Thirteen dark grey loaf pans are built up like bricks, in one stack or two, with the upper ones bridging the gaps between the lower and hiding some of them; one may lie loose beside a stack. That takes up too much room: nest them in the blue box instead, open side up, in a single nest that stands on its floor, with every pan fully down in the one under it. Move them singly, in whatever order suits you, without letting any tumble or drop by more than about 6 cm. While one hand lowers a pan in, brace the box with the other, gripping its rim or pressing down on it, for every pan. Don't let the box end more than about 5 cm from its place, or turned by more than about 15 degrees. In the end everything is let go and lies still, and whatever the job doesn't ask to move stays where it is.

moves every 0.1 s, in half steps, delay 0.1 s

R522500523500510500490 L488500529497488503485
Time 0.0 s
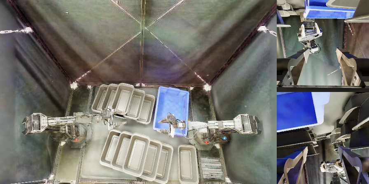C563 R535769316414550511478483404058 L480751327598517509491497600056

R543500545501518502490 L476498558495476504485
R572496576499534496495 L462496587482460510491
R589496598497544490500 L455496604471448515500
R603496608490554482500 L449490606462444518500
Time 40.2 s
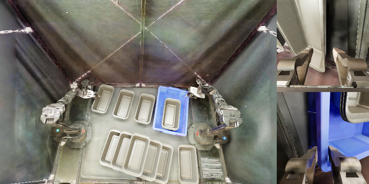C563 R601789382452586515415450516018 L417796389555578529417549525041

L507514489493500498500
L505512488495500497500
L505510488
L507510487
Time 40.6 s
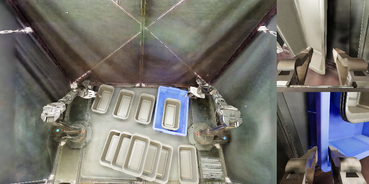C563 R601789382452586515415450516018 L418796389555578529417550525041

L505508488
L505508488495502497500
L507508487495502497500
L505510488495502497500
L505510488
L505510488
L503508489
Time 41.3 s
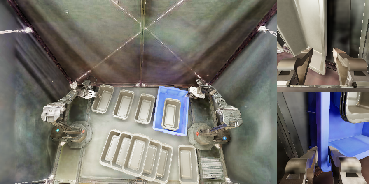C563 R601789382452586515415450516018 L418797389555578529417550525041

L503508489
L505508490
L505508488
L508514487495500497460
L515520487495500497460
L514518485495500497472
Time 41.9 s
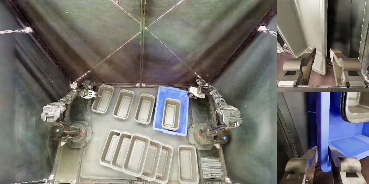C563 R601789382452586515415450516018 L418797389556578529417550525009

L512514484494502500492
L508512485494502500500
L508512485494502500500
L508510487
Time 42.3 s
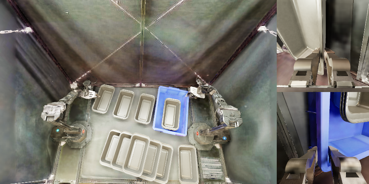C563 R601789382452586515415450516018 L419797389555578530417550524005

L508512485496502499496
L508494485495504497496
L508474485495502497496
L508442487
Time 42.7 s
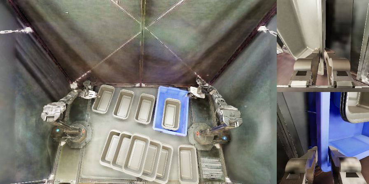C563 R601789382452586515415450516018 L419796388555579528417550524005

L507412496
L506442498
L505488496
L506506498
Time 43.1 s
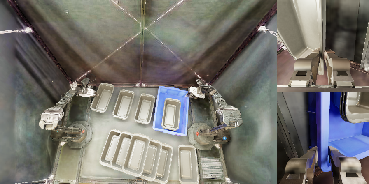C563 R601789382452586515415450516018 L419787387555578528417550524005

L506508498
L505506496
L507504496
L506506494
L507504496
L505506496
L506506494
L505504496
L506506494
L505504496
L507504496
L507504496
L530484489
L553464483
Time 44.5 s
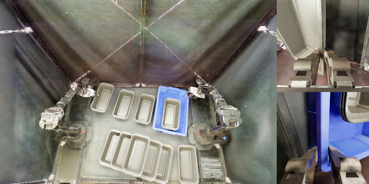C563 R601789382452586515415450516018 L419787387555579528417550523005

L595446476
L621438477
L641444477
L651452480
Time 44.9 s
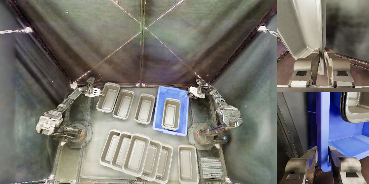C563 R601789382452586515415450516018 L438778383555579527417551522005

L656460483
L656466483
L657472478
L659472478
